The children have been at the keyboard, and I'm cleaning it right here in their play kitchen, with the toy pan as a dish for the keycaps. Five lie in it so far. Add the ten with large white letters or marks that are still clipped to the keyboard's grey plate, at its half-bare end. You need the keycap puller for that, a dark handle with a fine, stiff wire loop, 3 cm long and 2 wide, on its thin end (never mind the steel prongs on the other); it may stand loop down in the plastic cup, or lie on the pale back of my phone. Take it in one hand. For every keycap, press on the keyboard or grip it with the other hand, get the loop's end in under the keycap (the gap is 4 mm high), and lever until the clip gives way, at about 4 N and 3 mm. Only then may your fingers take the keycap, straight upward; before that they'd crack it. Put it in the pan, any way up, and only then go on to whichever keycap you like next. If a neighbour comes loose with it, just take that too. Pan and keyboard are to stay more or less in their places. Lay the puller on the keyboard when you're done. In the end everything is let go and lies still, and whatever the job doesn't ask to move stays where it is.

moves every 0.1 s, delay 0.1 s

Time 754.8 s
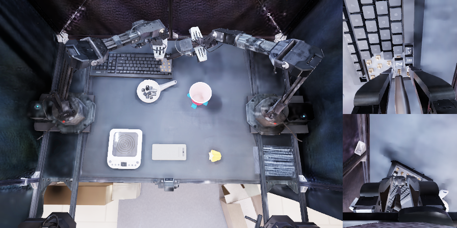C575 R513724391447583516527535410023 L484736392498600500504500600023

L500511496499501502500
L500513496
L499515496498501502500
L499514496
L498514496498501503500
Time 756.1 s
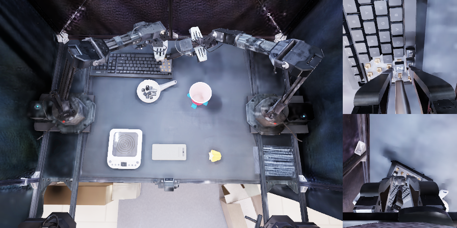C575 R513724391447583516527535410023 L484739392497600499505501600023

L500501498
hold
hold
hold
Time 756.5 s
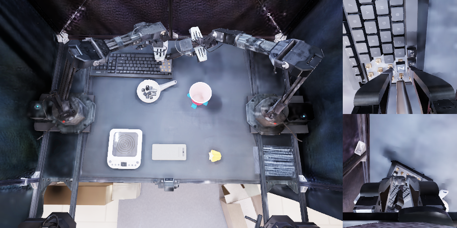C575 R513724391447583516527535410023 L484740392497600499505501600023

L501501499501499499500
L501503498502499498500
L501502499
L502497500
L501495501
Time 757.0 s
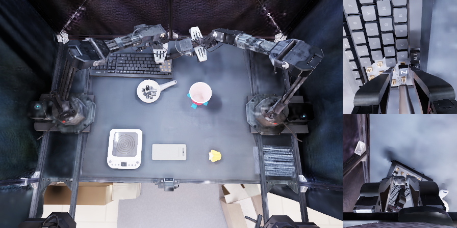C575 R513724391447583516527535410023 L484742391497600499505501600023

L501495501
L501495501
L502495501
L501495501
L501495502
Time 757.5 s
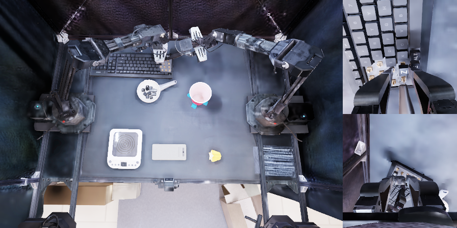C575 R513724391447583516527535410023 L484742391497600500505501600023

L501496501
L501497501
L501497501
L501497501
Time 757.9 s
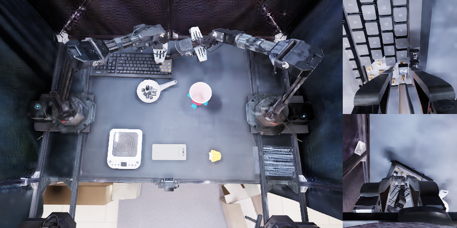C575 R513724391447583516527535410023 L484741391498600500504500600023

L500498501
hold
hold
hold
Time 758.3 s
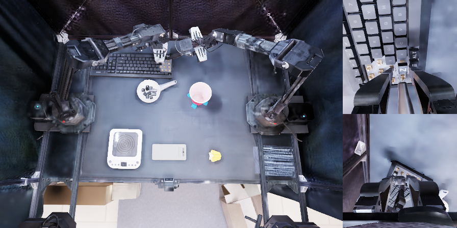C575 R513724391447583516527535410023 L484741391498600500504500600023

hold
L501498502500500499500
L501496504501499498500
L501496504501499498485
L500497503500499499485
L499500501500499500491
L499500501500499500495
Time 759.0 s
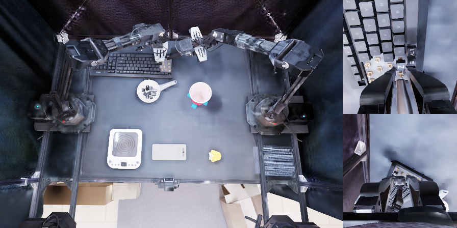C575 R513724391447583516527535410023 L485740391500600501504499600014

L499500501499500500495
L498500501499500500495
L501487502501500498490
L502474503503500496490
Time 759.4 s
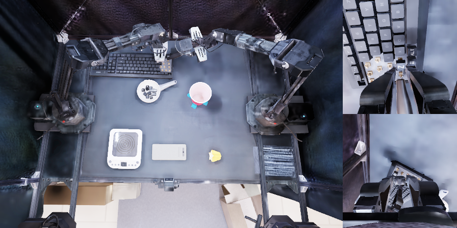C575 R513724391447583516527535410023 L485739391500600501504499600014

L502477503503500496490
L501488502
hold
L498502501
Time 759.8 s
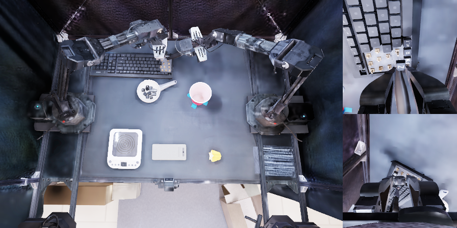C575 R513724391447583516527535410023 L486733392504600504504496600014

L498502501
L498502501
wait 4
L497494486499500501490
L493488472498500502490
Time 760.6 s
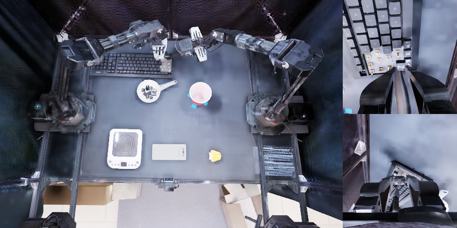C575 R513724391447583516527535410023 L485733392504600504504496600014

L491486453
L490489438498501502490
L489495431498502503490
L488499430498502503490
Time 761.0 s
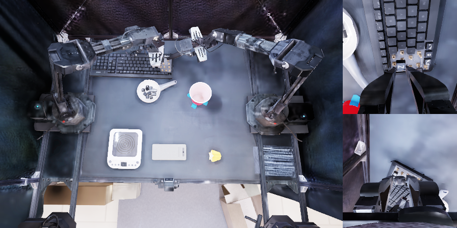C575 R513724391447583516527535410023 L481728374501600502503498600014

L486505431498501503490
L486510432
L487521440
L489530448
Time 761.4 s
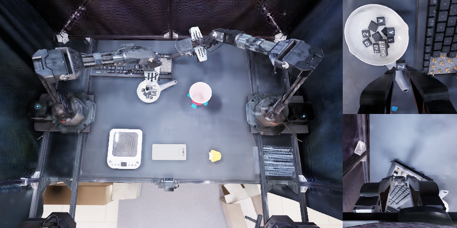C575 R513724391447583516527535410023 L477729355499600501504499600014

L493534466
L496533479
L497526490
L497522494
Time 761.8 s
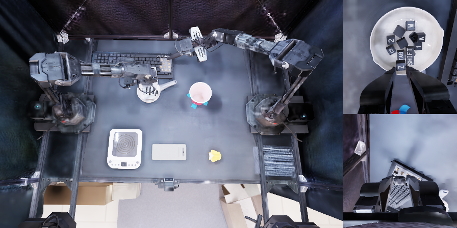C575 R513724391447583516527535410023 L475737344501600501505499600014

L497517495499500503490
L497515495499500503490
L497513495499500503490
L497512495499500504490
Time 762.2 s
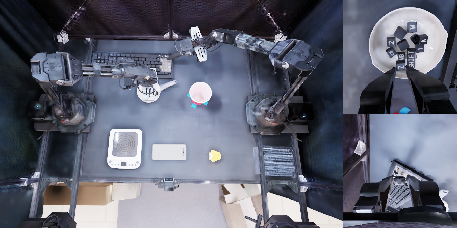C575 R513724391447583516527535410023 L475739344502600501504499600014

L497512495499500504490
L498512495499500503490
L499508496
L499505498
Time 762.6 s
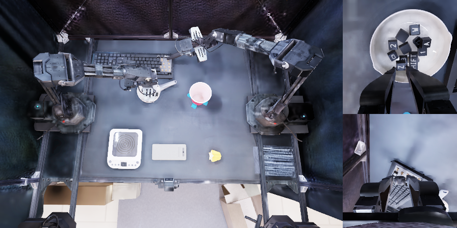C575 R513724391447583516527535410023 L474741343499600501504499600014

L499503498
L500501498
L500500499
hold
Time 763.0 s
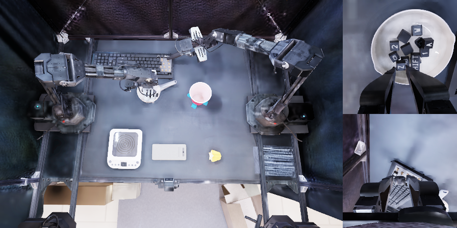C575 R513724391447583516527535410023 L474742343499600501504499600014

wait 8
R502501497494507501490 L500500500500500500514
R503501496488514502490 L500500500500500500508
R504503495484519502490 L500500501500500500505
R505503495483520502490
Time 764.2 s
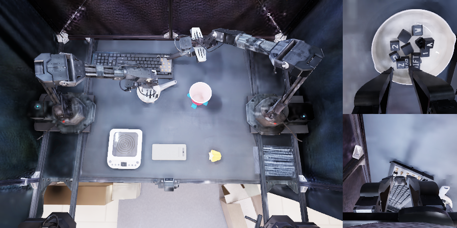C575 R513725390447584514517527405023 L474742343499600501504499600022

R505501494483519502490 L500490501
R506502494483518502490 L500480503
R506499499489509503490 L503468513
R506497503495501503490 L507458525
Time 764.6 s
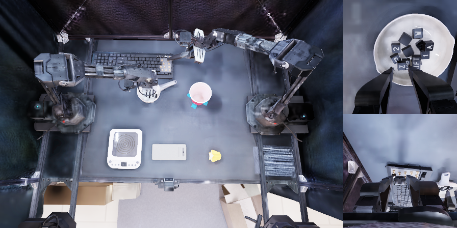C575 R513725388448585509496508400023 L473740343496600500505500600021

R506496506498497504490 L508466542501500497479
R506494508499496505490 L508477555501499497479
R505492507500498504490 L507494556501499498490
R504490505500500503490 L507507552
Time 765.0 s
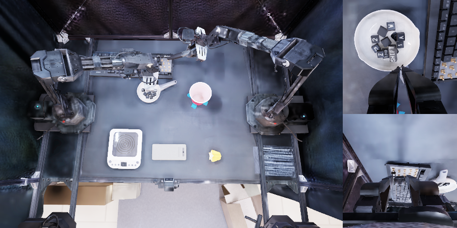C575 R514724388443582505499505400023 L475731355498600500506500600000

R510491507500503504490 L506516537
R518492511500504505490 L506519525
R522498515500505504490 L505516514
R521502515500505503490 L504511509
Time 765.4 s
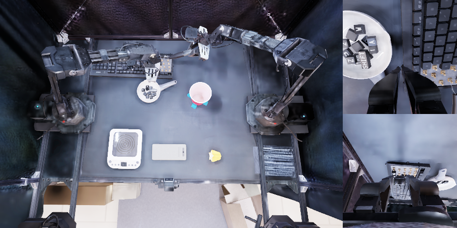C575 R517723389441580504498504400023 L476738365497600500505500600000

R514503510500504502490 L503506508
R508502506500503501490 L501504507
R504500504 L500501506
R504499504 L499500506
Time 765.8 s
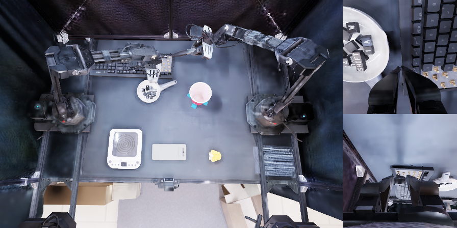C575 R520725392439579506495504400023 L477740366498600500505500600000

R504499503 L499499506
R504499503 L498499506
R504499503 L499499504
R504499503 L500499503
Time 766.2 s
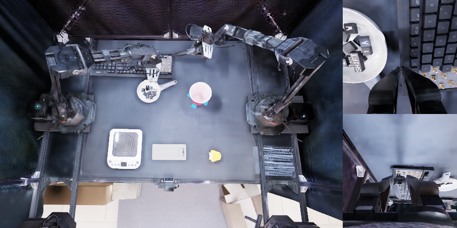C575 R520725392439579506495504400023 L477740367498600500505500600000

R504499504
R502498503
R501498501
hold
